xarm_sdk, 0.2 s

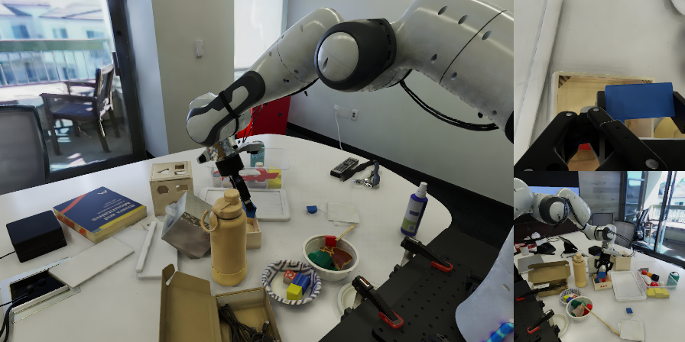R 626 27 120, -44 -17 -88, -83 44 34, 62. Camera 31 519 634, 67 -59 -46, -65 -76 3
arm.set_servo_cartesian([625.6, 27.2, 119.8, 159.1, -19.3, -110.5])
arm.set_gripper_position(594)

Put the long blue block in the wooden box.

arm.set_servo_cartesian([625.3, 27.9, 118.8, 159.4, -18.7, -111.1])
arm.set_gripper_position(203)
